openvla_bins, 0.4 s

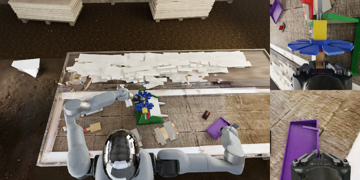R 800 379 1377, 39 24 89, 61 66 -44, 6. L 77 101 1368, 61 24 76, -77 41 49, 22. Camera 1412, 2 -55 -84

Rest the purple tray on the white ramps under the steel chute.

128 122 119 128 128 128 0 128 128 129 128 128 128 0
